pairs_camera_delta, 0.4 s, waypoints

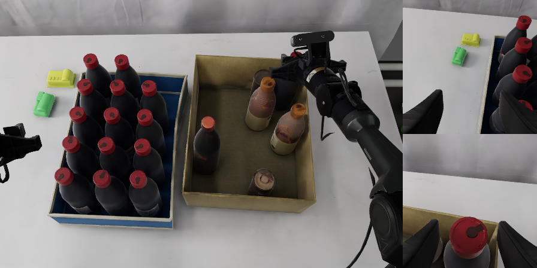R 221 -176 842, -12 -50 86, 99 -11 7, 53. L -347 -2 631, -13 -37 92, 99 -13 8, 54. Camera 865, 1 -46 -89

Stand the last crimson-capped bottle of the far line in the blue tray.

R: position x=+0 y=-1 z=+0 rotation rx=+0.1 ry=+0.2 rz=+0.2 grip=-53 | L: position x=+0 y=-1 z=-2 rotation rx=+0.1 ry=+0.6 rz=+0.7 grip=+1
